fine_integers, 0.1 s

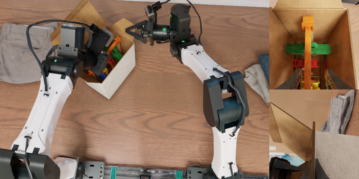R 481 87 209, 5 99 -11, 16 -12 -98, 3. L 381 163 215, 52 -36 -77, -53 -85 3, 29. Camera 48 39 921, 29 2 -96, 6 -100 0
48099,8739,20864,-16814,-994,-1697,325,38119,16321,21498,26630,-7529,9424,2882

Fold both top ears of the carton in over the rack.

48096,8740,20867,-16813,-996,-1696,0,36052,18129,26534,25998,-7603,10802,3004
